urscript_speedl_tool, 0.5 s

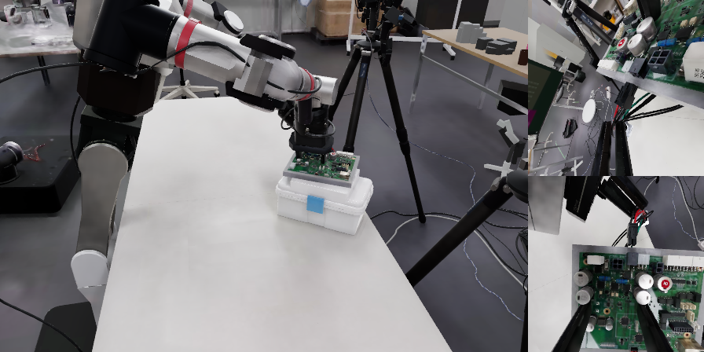R 136 581 1075, 8 96 28, 96 0 -29, 60. L 204 604 1211, 68 49 -55, -69 68 -25, 3. Camera 749, 0 51 86, 100 0 0

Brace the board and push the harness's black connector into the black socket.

speedl(in_tool([-0.001, 0.000, -0.001, 0.00, 0.01, 0.00]), a=5) # right
rq_move(82) # right
speedl(in_tool([0.000, 0.001, 0.002, 0.00, 0.00, 0.00]), a=5) # left
rq_move(255) # left
